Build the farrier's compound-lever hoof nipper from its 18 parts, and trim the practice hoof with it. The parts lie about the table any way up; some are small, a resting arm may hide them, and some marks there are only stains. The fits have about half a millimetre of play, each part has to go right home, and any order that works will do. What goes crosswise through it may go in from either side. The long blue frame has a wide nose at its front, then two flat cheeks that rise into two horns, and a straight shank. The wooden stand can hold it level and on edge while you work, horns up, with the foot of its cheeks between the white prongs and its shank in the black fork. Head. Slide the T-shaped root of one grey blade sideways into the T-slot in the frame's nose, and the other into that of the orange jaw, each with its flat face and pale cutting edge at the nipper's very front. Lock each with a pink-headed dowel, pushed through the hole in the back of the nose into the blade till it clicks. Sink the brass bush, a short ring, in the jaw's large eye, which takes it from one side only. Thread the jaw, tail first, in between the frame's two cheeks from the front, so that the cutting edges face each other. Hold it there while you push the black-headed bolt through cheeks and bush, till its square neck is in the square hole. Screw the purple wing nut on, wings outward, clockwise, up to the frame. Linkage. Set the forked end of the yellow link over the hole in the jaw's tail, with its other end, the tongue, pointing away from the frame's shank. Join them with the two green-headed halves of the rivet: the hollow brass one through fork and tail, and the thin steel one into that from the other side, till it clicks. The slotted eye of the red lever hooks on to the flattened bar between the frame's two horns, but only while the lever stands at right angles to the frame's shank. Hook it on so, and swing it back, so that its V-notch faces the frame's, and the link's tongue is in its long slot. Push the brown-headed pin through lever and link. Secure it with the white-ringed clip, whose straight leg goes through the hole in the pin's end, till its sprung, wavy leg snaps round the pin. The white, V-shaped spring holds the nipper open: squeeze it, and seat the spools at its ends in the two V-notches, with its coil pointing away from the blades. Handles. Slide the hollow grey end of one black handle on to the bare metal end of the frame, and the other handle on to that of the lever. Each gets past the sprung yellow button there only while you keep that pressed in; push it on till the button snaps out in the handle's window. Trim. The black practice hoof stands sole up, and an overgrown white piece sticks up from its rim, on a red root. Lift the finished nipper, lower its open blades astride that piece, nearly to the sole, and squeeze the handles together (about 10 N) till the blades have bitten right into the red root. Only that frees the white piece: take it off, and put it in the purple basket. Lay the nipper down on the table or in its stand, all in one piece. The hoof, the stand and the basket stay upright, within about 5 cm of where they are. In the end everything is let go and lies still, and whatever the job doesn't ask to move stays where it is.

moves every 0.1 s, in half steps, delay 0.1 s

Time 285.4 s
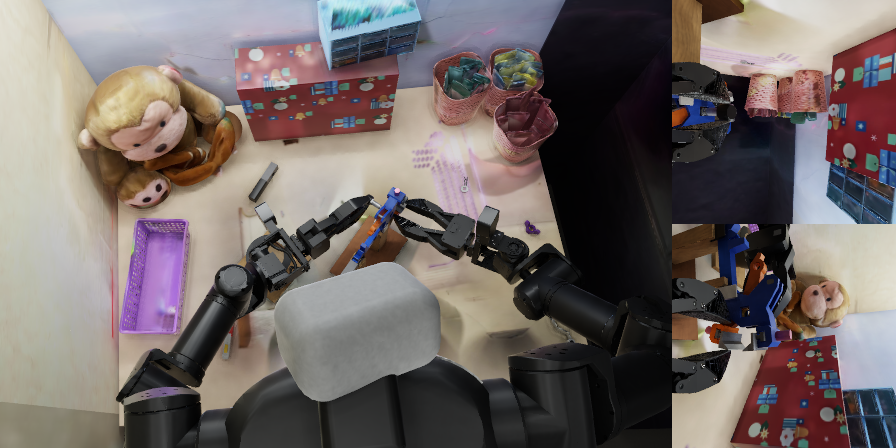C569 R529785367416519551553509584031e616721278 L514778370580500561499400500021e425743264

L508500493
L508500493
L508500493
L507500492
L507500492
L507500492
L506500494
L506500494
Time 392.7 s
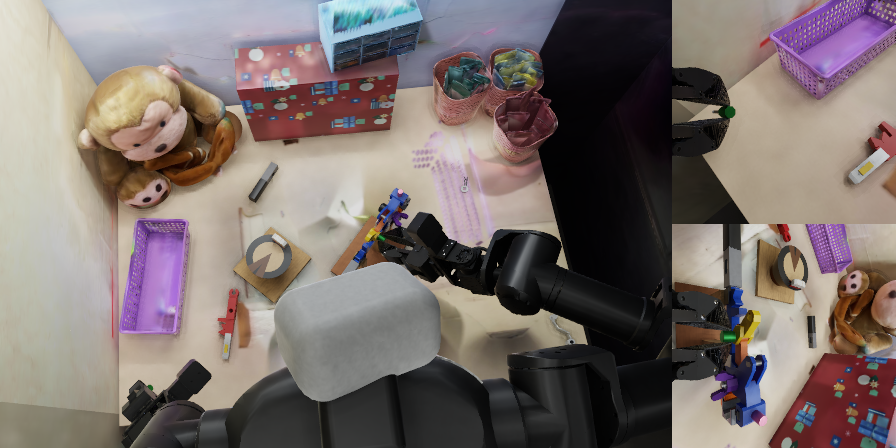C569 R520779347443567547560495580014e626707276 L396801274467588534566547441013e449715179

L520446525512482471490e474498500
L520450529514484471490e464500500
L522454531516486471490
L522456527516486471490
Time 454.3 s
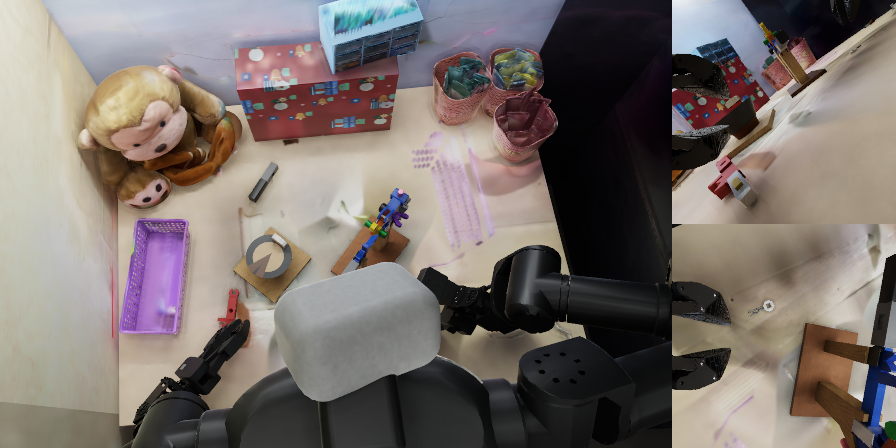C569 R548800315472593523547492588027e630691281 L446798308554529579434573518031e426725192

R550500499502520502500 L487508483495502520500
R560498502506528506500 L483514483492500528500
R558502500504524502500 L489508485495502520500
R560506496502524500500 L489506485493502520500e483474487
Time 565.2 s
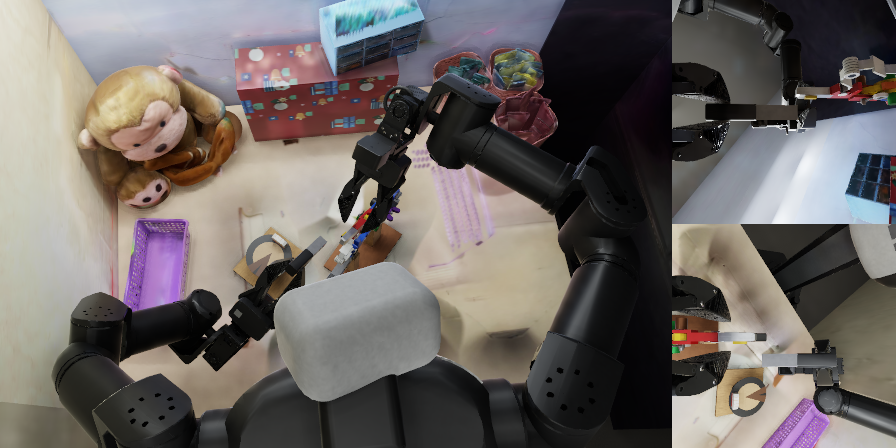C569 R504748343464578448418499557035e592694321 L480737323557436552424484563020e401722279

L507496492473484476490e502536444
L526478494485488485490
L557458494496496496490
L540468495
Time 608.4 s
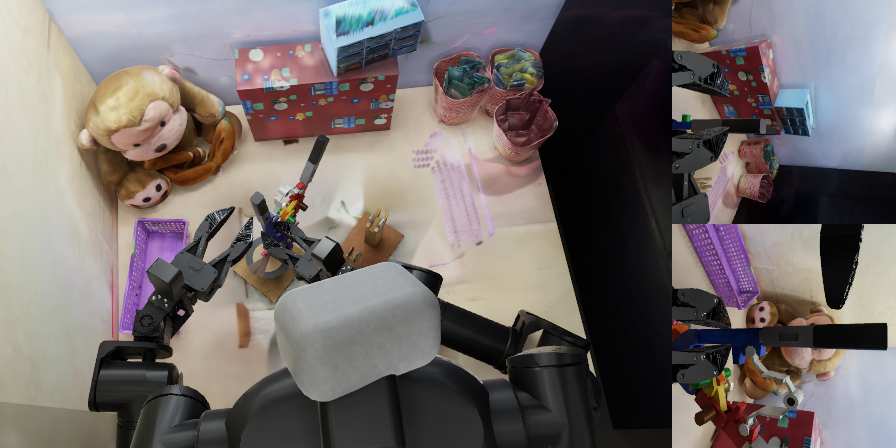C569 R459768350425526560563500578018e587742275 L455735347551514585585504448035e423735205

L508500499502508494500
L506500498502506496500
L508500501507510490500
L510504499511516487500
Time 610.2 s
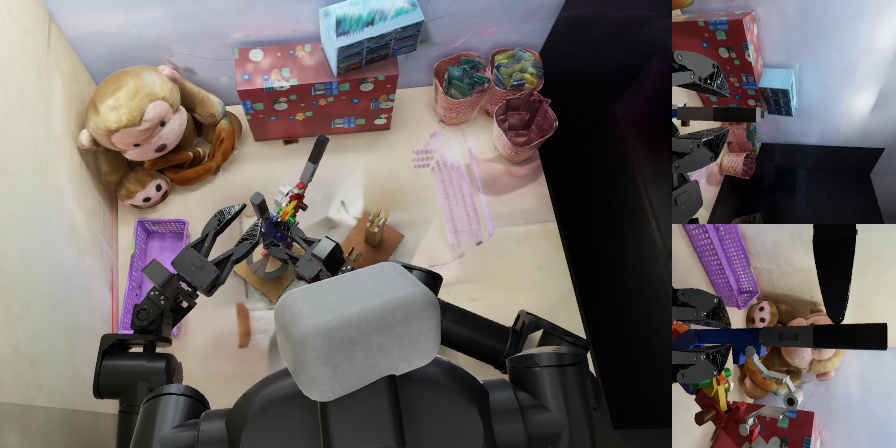C569 R459768350425526560563500578018e587742275 L460735348563501578578501437035e421737210

L513496513
L511498513
L507500510
L507500508
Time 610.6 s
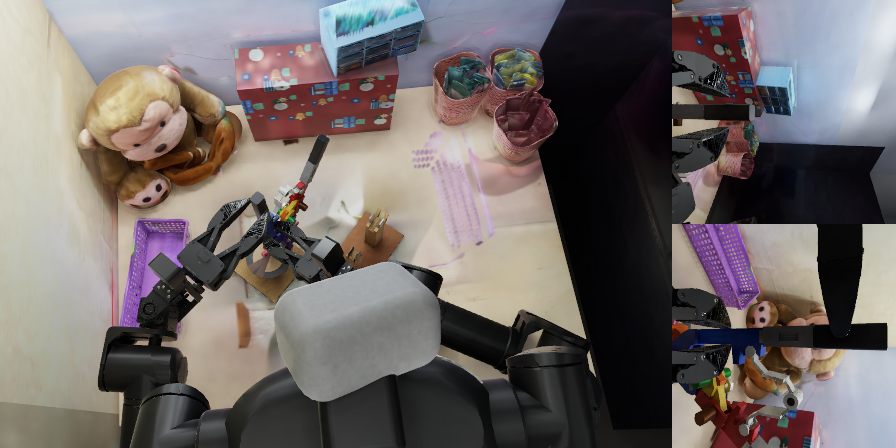C569 R459768350425526560563500578018e587742275 L462734350563500578578501437035e421738212

L507500510
L509500511
L506500506
L502500502500502500464
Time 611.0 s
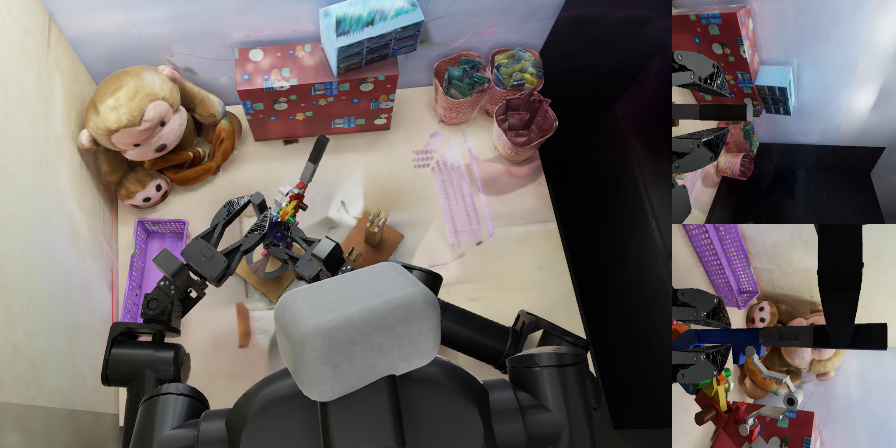C569 R459768350425526560563500578018e587742275 L464734351563500578578502437035e421739214

L500500502500500500464
L500498502500500500474
L500498502500500500481
L500498502500500500481
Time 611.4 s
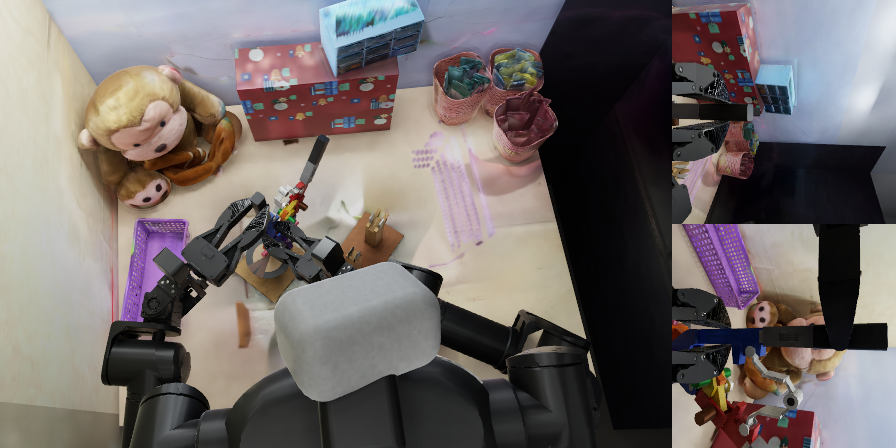C569 R459768350425526561563500578018e587742275 L464734352563500577577501437020e421739214

L500498502502500500481
hold
hold
hold
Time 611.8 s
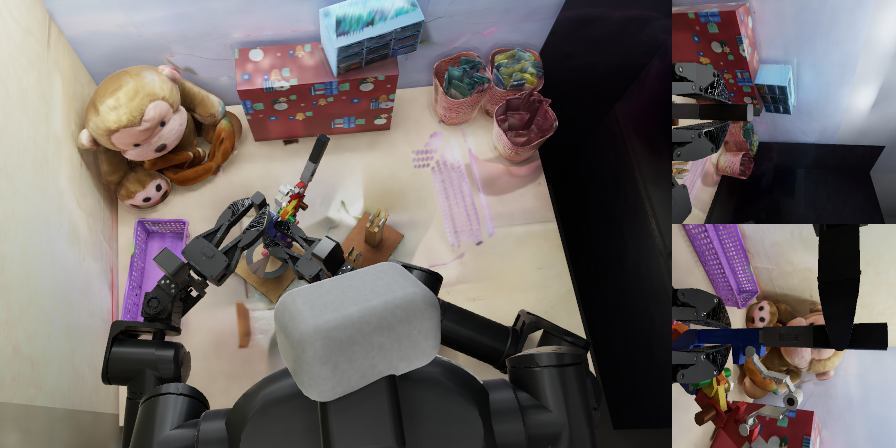C569 R459768350425526561563500578018e587742275 L464734352564500577577502437020e421739214

hold
R498500498500500500525
R498500500500500500525
R500502500500500500521
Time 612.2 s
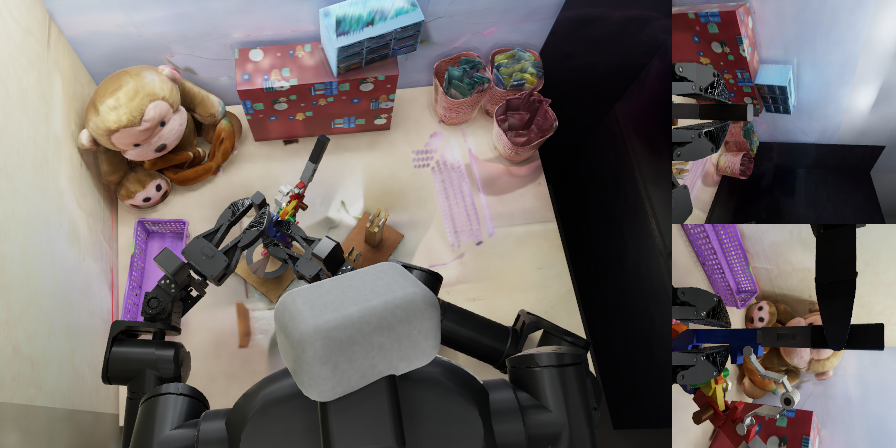C569 R459767350425526561563500578026e587742275 L464735352563500577577502437020e421739214

R502504500500500500509
R502506500
R502506500
R502506500
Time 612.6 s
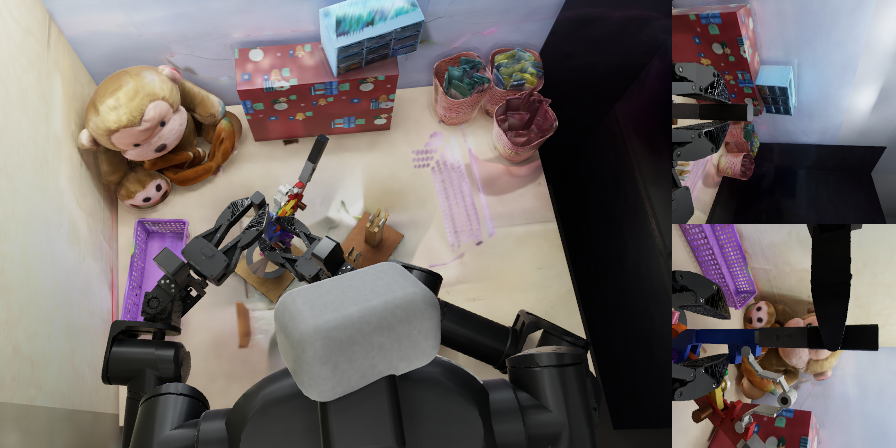C569 R459767350425525561563500578041e587742275 L464735352563500578577502437020e421739214

R502504500
R511500491
R521496481
R532494474
R538494470
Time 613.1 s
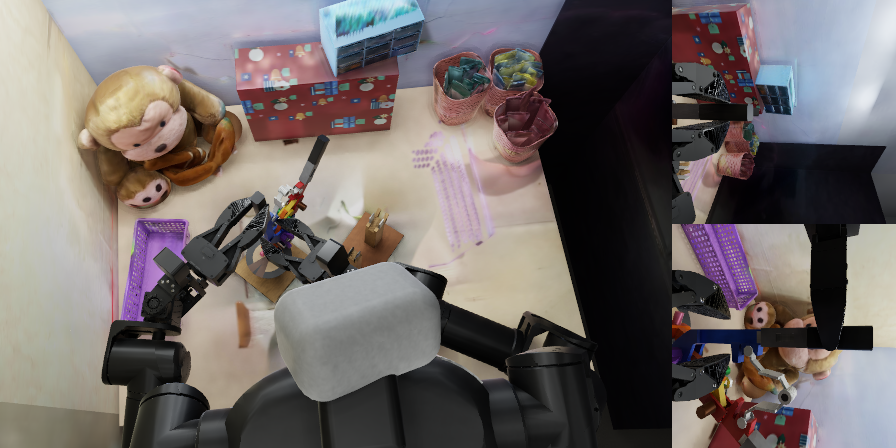C569 R462766348424525561563500578041e590741274 L464735352563500577577502437020e421739214

R551474489490502499500
R561456510480506499500
R559450542480508505500
R549464551479504509500e518488505
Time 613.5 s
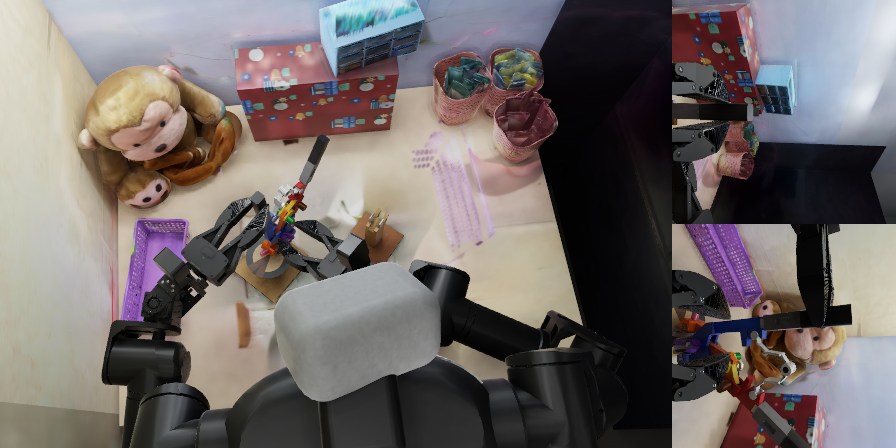C569 R472761347426531559564508576041e598737273 L464735352563500577577502437020e421739214

R543480551482504507500e510492505
R541476553483504509500
R539476553481502511500
R542476559483502511500
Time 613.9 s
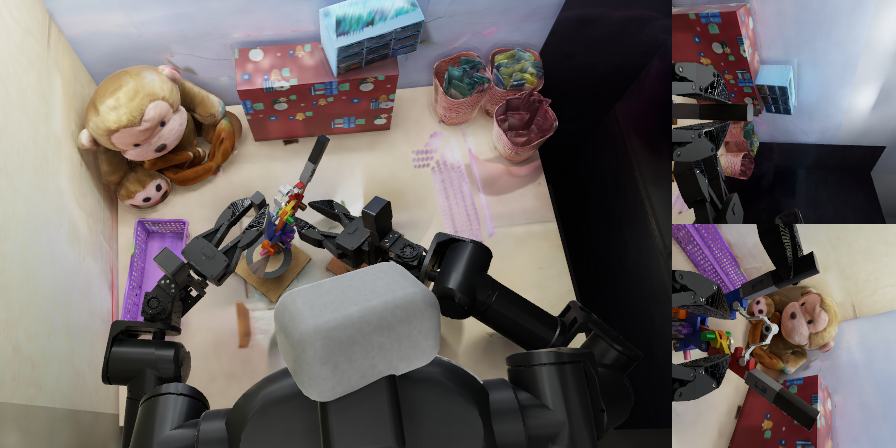C569 R479756356424534556564523573041e601735274 L464735352563500577577502437020e421739214

R538472557485502515500
R538472559485500517500
R535476552487500513500
R536468556487502517500e495498514
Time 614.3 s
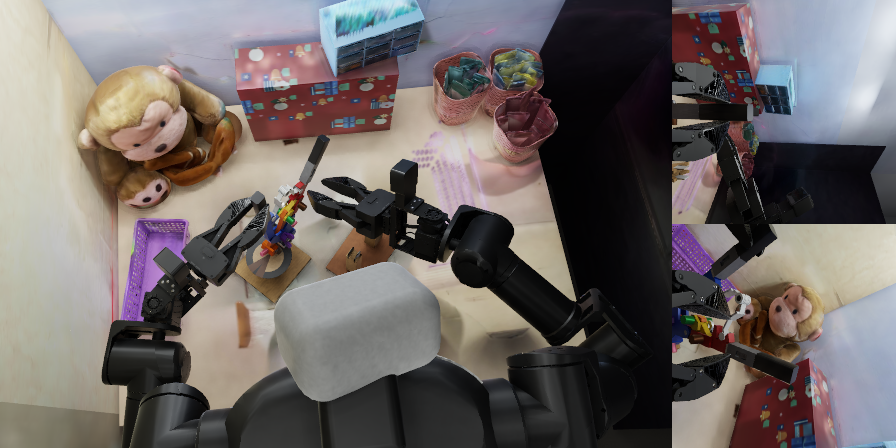C569 R486750367420532552561539570041e603733278 L464735352563500577577502437020e421739214

R532460558482500525500e489500515
R530456556484500529500
R525456548486500529500
R512478525493500518500
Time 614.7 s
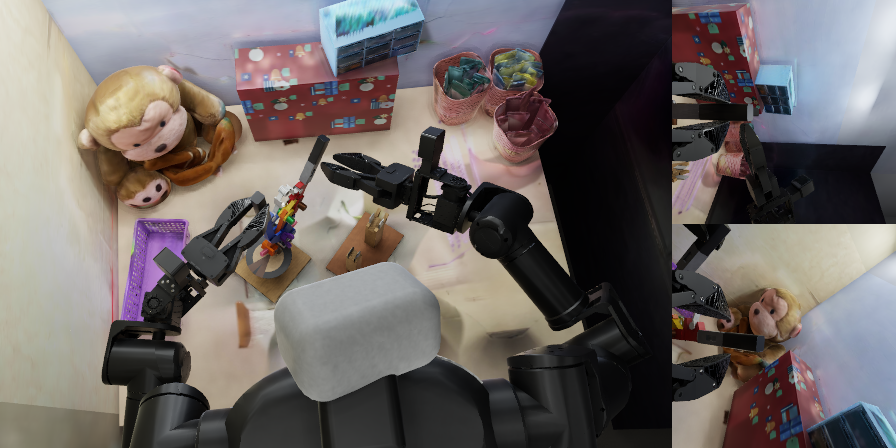C569 R492742377415522548551556565041e602732281 L464735352563500577577502437020e421739214

R505494510
hold
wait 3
R488510503498498502500
R477516509496498504500
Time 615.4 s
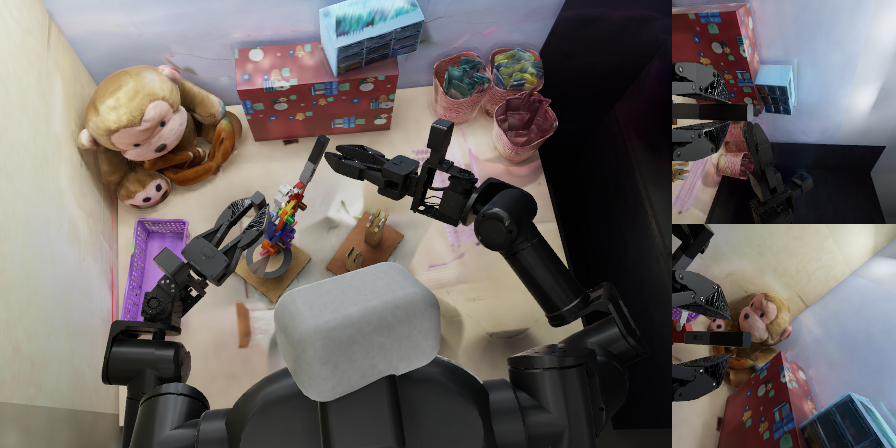C569 R493740379414519548548560564041e601732282 L464735352563500577577502437020e421739214

R477516509
R482508507
R484504507
R486502507
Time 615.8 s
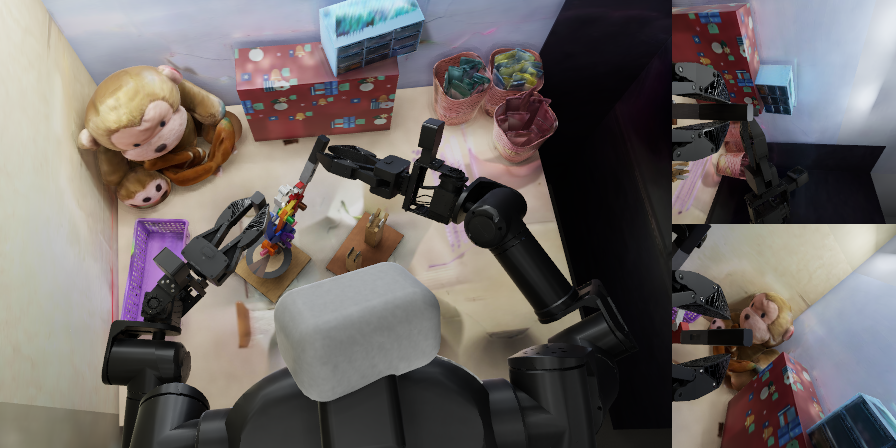C569 R489742381413518547547562563041e597733284 L464735352563500577577502437020e421739214

R488504507
R492504505
R494502506
R494502506
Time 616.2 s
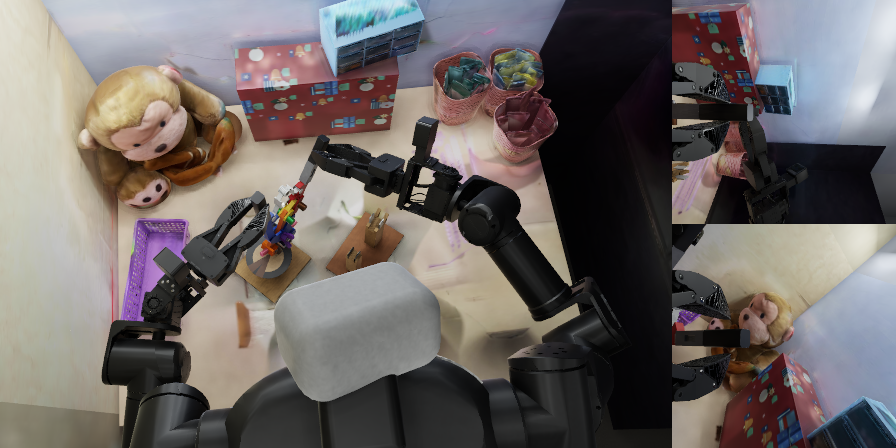C569 R487743382413518546547562563041e595734285 L464735352563500577577502437020e421739214

R492504505
R492504503
R496502504500500500460
R500500502500500500460
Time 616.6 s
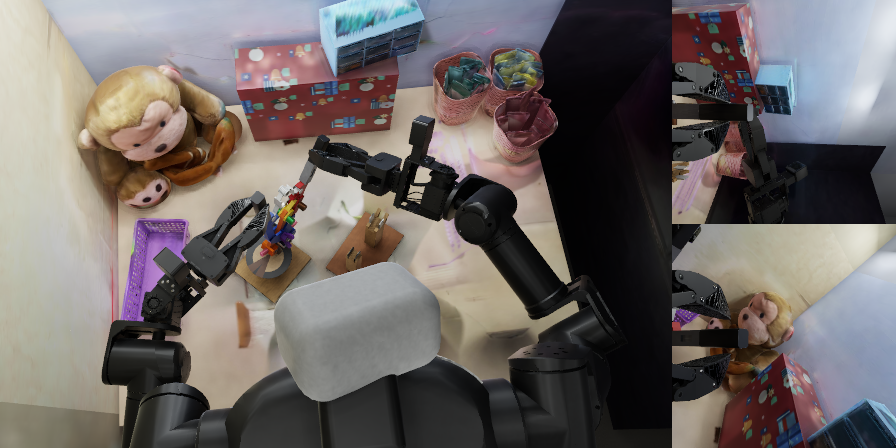C569 R485743382413518546547562563037e594734286 L464735352563500577577502437020e421739214

R500502500500500500468
R500500500500500500479
R500500500500500500479
R500500500500500500479
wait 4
R493494492506500494490 L500502500
R485486481515500489490
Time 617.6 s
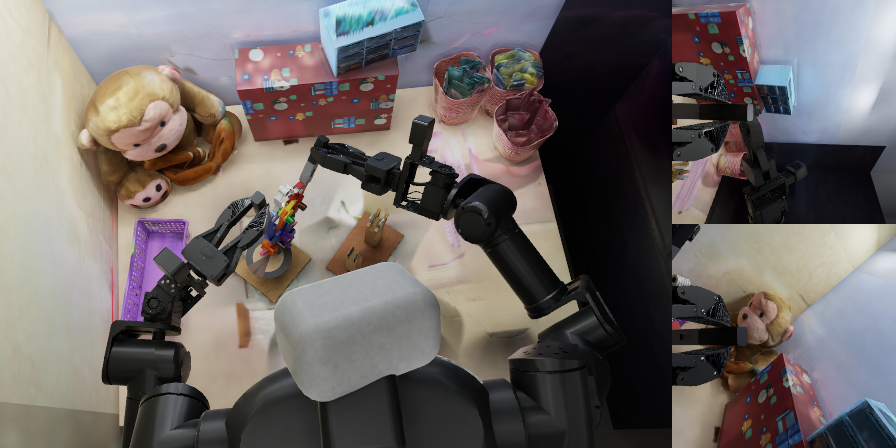C569 R485743383414518547547561564022e594734286 L464734352563500577577502437020e421739214

R478478471521500485490 L500504500
R474478464523500481490 L500506500
R471480460523498479490 L500504500
R471480458523498481490
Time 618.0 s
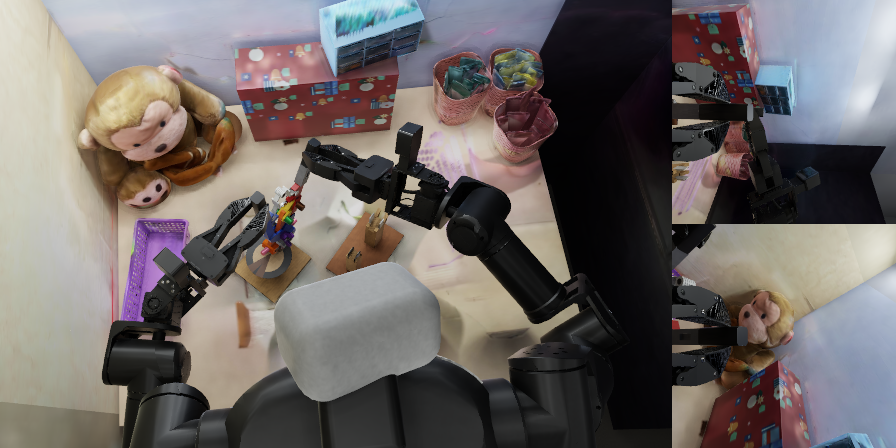C569 R481739378416521551554545571022e595734285 L464735352563500577577502437020e421739214

R473484460521498483490
R474486462521498485490
R476490466519498485490
R478492471515498487490
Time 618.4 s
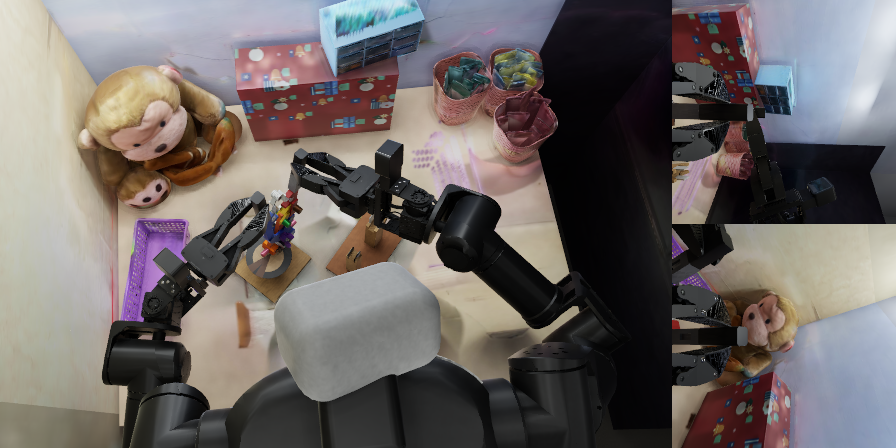C569 R476736371419523554558527577022e596734285 L464735352563500577577502437020e421739214

R480494473513498489490e490506497
R480496471513498489490e490508497
R478496471513498491490
R478498471513498491490 L500504500
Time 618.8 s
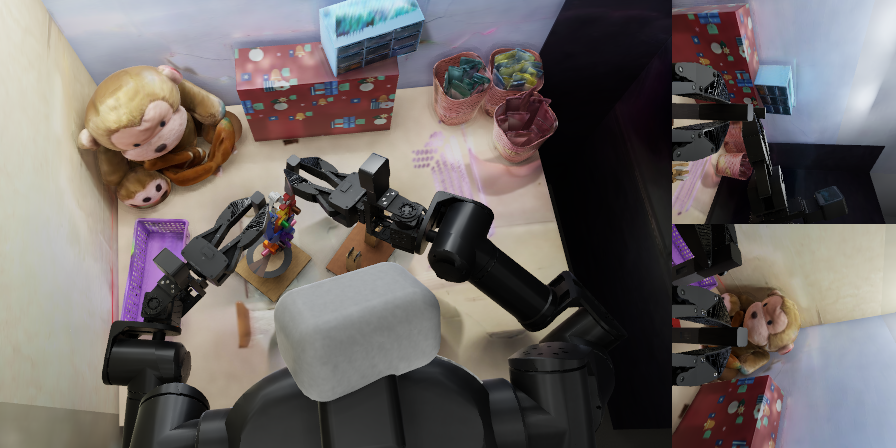C569 R474734368421524557561514578022e595734285 L464734352563500577577502437020e421739214

R478500471508498493490 L500504500
R482500475507498492490 L500504500
R485502479504496494490 L500504500
R485502479504496496490 L500504500
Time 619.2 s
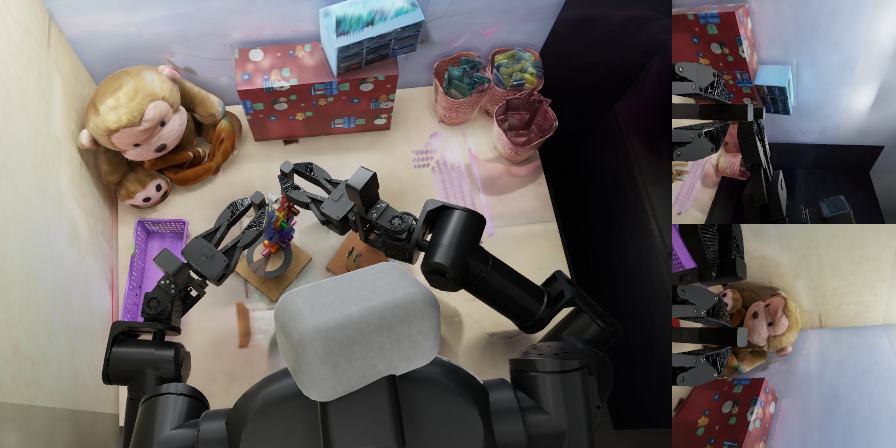C569 R471734365423524559562505578022e594735286 L464734352563500577577502437020e421739214

R485502479504496496490 L502504500
R485502479504496496490 L502504500
R487502481504498496490 L502504498
R487502481504498496490 L502504498
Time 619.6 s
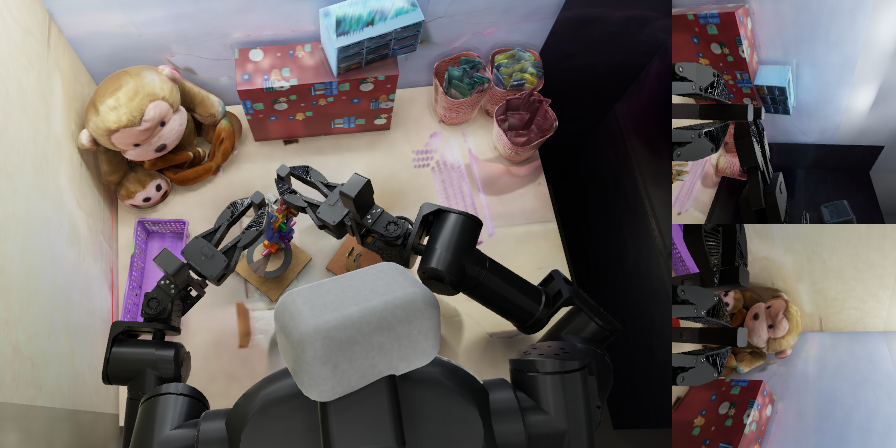C569 R470734363423524560562501579022e593735286 L464734352563500577577502437020e421739214

R487502483 L502504500
R491504487 L500504500
R493504488 L500504500
R493502488 L502504500
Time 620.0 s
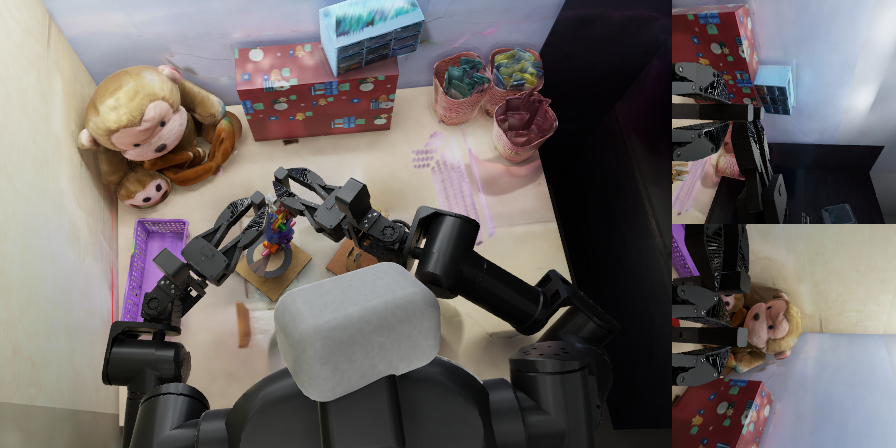C569 R469734362424524560562498579022e593735286 L463734352563500577577502437020e421739214

R493502490 L502504500
R493502490 L502504500
R493502490 L502504500
R493502490 L502504500
R493502490 L502504500
R493502488 L502504500
R491502485 L502504500
R489502485 L502504502
R489502483 L504504502
R489502483 L504504502
R489502481 L504506502
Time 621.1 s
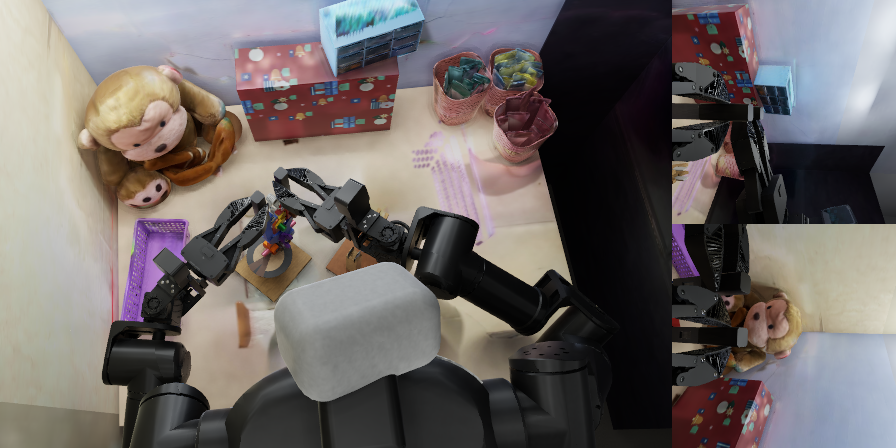C569 R469734362424524561562498578022e593735286 L464734352563500577577502437020e421739214

R489502483 L504504502
R487502483 L502504500
R487502483 L502506500
R487502481 L502506500
R489502481 L502504500
R489502483 L502504500
R489502483 L502506500
R489502483 L502506500
R485502479 L504504502
R483502477 L504504502
R484502475 L504506502
R484502475498494500490 L504506502
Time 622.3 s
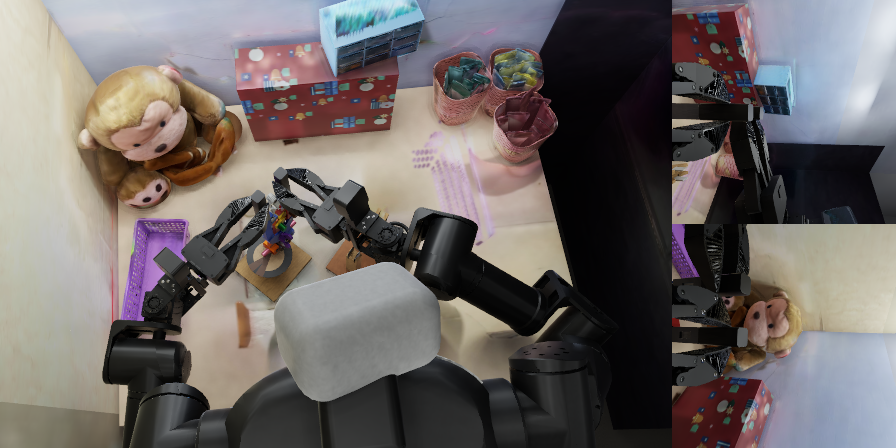C569 R469734362425524562563497578022e593735286 L464734352563499577577502437020e421739215

R487502481496492502490 L502506500
R491502485496492502490 L500506496
R493502488492490505490 L502508498
R493504488490490507490 L504510500496500502490
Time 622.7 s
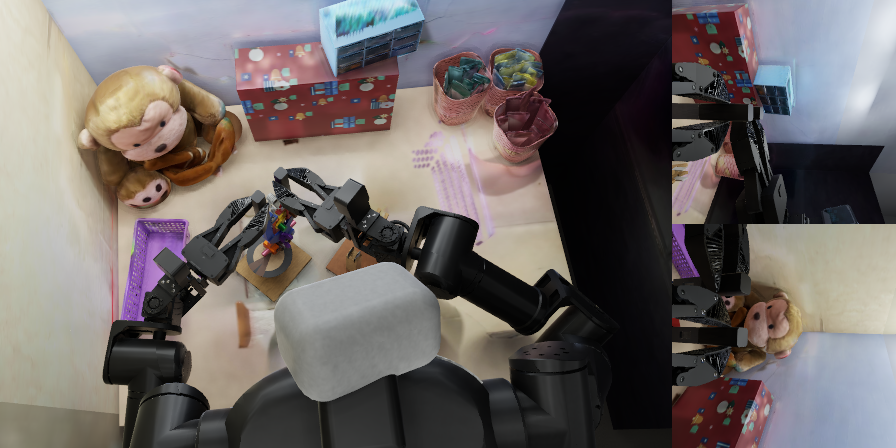C569 R469734363424524560562498579022e593735286 L464734352563499577577502437020e421739215

R500504496487494509490 L504508500
R504504502485496511490 L504508498
R509506511481496513490 L502508500
R515506517481496513490 L502506500
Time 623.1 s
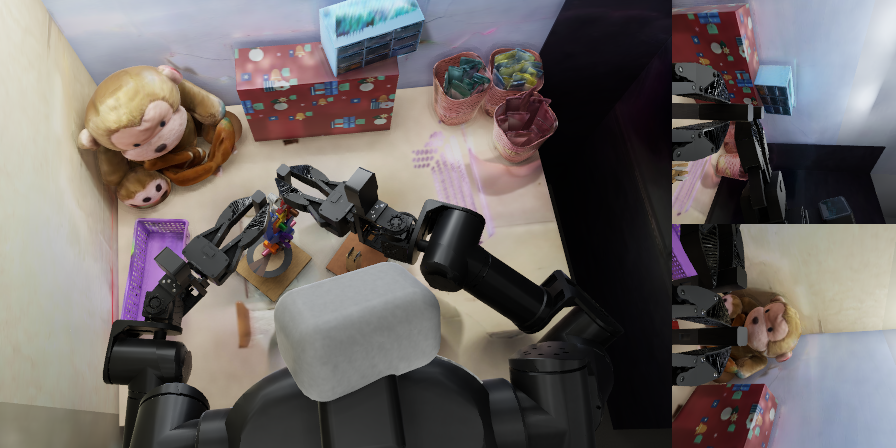C569 R470734364421524556559509580022e594735286 L464734352563500578578502437020e421739215

R519508521481498515490 L502506500
R521510523479498515490 L502504500
R522514527477498517490 L502504502
R524516530475498518490e492508493 L502504502
